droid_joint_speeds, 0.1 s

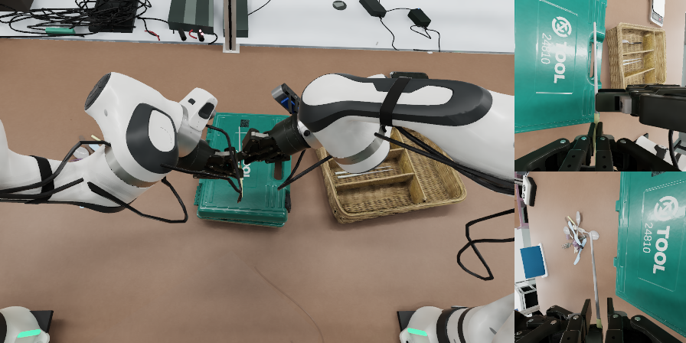R joints 37 4 9 -131 75 148 -16, 370 -8 241, -1 70 -71, 3 -71 -70, 24. L joints -12 4 -45 -132 -74 162 12, 329 7 239, 6 -71 -71, 2 -71 71, 6. Camera -2 2 903, 45 -5 -89, 0 -100 6

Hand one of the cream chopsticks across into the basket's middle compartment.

[0.00, 0.03, 0.01, 0.01, 0.02, 0.01, -0.02, 0.74, 0.00, 0.00, 0.00, 0.00, 0.00, 0.00, 0.00, 1.00]
